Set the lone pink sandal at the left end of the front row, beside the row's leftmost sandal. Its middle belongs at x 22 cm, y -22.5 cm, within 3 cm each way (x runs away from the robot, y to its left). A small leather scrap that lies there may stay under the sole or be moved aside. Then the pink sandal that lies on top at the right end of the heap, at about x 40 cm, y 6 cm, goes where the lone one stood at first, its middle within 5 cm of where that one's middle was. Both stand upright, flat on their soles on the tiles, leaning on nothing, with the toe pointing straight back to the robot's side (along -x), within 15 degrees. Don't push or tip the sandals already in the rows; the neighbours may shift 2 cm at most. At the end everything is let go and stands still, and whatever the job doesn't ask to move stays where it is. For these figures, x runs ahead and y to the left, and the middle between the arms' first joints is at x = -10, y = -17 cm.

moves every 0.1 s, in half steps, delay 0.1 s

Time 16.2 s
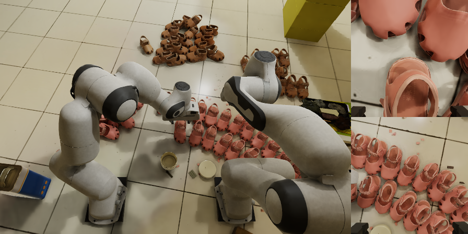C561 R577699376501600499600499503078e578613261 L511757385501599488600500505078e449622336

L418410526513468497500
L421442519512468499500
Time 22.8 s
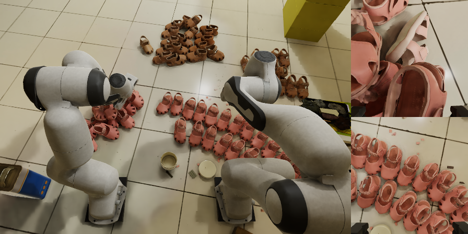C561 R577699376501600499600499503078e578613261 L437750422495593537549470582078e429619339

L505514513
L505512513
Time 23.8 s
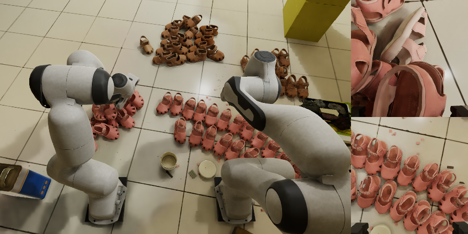C561 R577699376501600499600499503078e578613261 L438752424495593537550470582078e430621342

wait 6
L500496497500500500495
L500496497500500500495
L500496497500500500494
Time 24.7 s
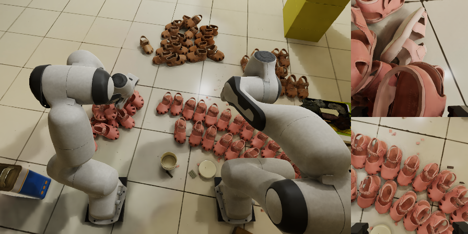C561 R577699376501600499600499503078e578613261 L438752424495593537550470582070e430621342

L500498497500500500494
L500498497500500500495
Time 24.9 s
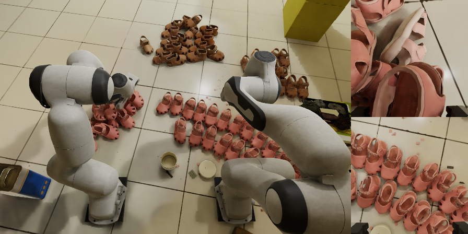C561 R577699376501600499600499503078e578613261 L438752424495593537550470581063e430621342

L499500496500500500494
L499500496500500500495
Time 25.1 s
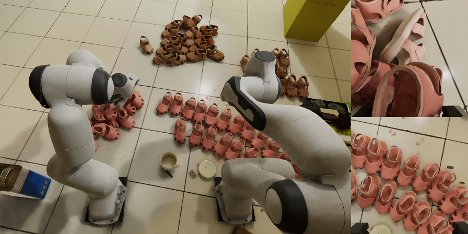C561 R577699376501600499600499503078e578613261 L438752424495593537550470581062e430621341

L499500496500500500494
L499502496500500500494
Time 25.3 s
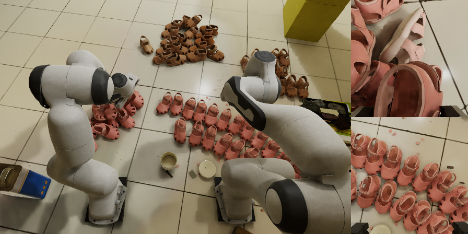C561 R577699376501600499600499503078e578613261 L438752424495593537550470581058e430621341

L499502496500500500495
L500502497500500500494
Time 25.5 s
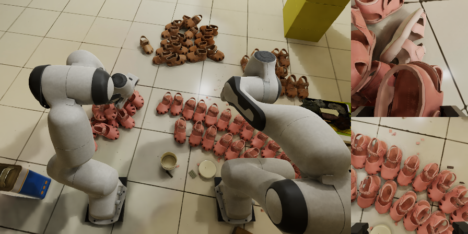C561 R577699376501600499600499503078e578613261 L438752424495593537550470581057e430621341

L502502499500500500507
hold
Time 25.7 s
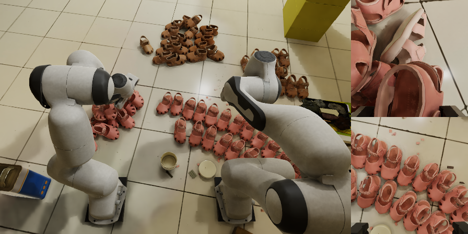C561 R577699376501600499600499503078e578613261 L438752424495593537550470581056e430621341

hold
hold
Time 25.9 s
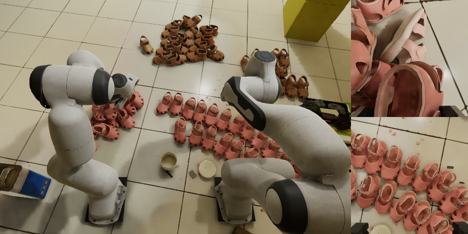C561 R577699376501600499600499503078e578613261 L438752424495593537550470581056e431621341

L503480500
L507460499
L510432500
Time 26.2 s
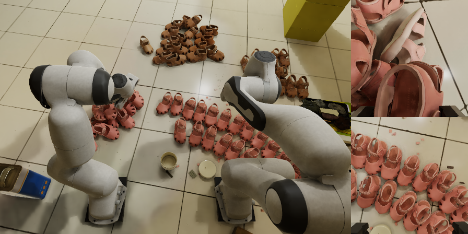C561 R577699376501600499600499503078e578613261 L439751424496593538549469581056e430620340

L507408499
L500420497
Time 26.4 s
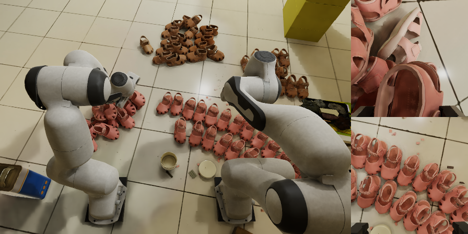C561 R577699376501600499600499503078e578613261 L441746425497592538548468582056e427618337

L493444491497502505500
L490472487497502505500
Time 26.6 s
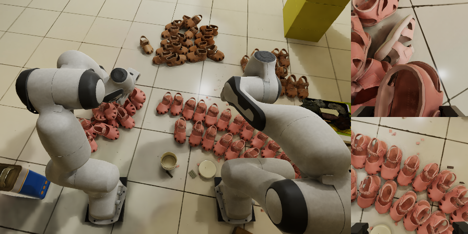C561 R577699376501600499600499503078e578613261 L441741425497592539548468581056e426616333

L490490490495502504500
L492498493495502504500
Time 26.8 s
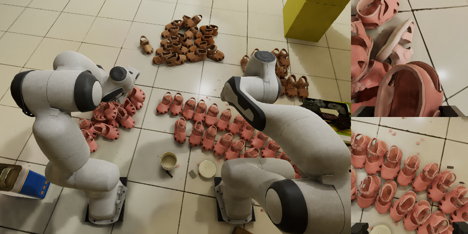C561 R577699376501600499600499503078e578613261 L441740424496592539548468582056e425615331

L493498498497502505500
L494496499
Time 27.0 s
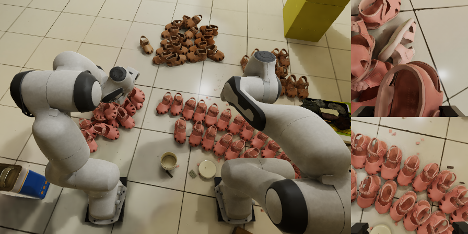C561 R577699376501600499600499503078e578613261 L440740424496593537548469582056e425614331

L496494501
L498494501
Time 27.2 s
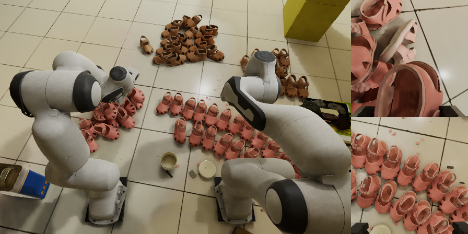C561 R577699376501600499600499503078e578613261 L440740423495593537549470582056e425614331

L498496501
hold
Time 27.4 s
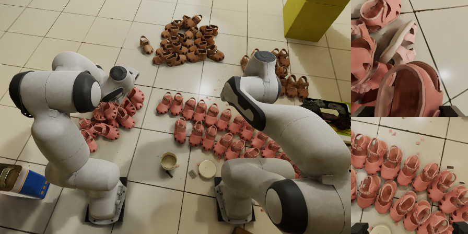C561 R577699376501600499600499503078e578613261 L440739424495593537549470582056e425614330

hold
hold
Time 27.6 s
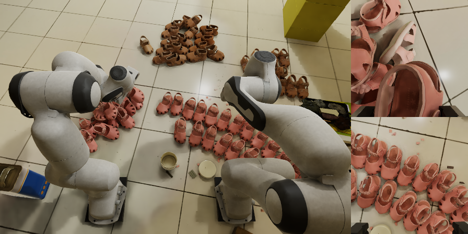C561 R577699376501600499600499503078e578613261 L440739424494593537550470582056e425614330

hold
L512504483495508504500
L526504465491518507500
L540504441487528513500
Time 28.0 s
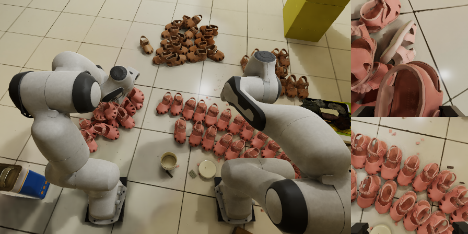C561 R577699376501600499600499503078e578613261 L441740422494593536553473581056e425614330

L549500426484534515500
L541496435487528513500
